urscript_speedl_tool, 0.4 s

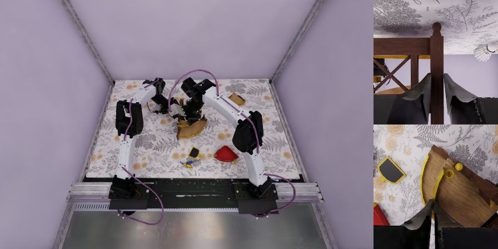R -2 718 434, -45 87 -20, -37 2 93, 4. L -51 778 551, 63 77 -14, 21 1 98, 18. Camera 858, -2 86 51, 100 2 0

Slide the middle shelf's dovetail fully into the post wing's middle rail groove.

speedl(in_tool([0.000, 0.001, 0.000, 0.00, 0.00, 0.00]), a=5) # right
rq_move(255) # right
speedl(in_tool([0.000, 0.000, 0.000, 0.00, 0.00, 0.00]), a=5) # left
rq_move(255) # left
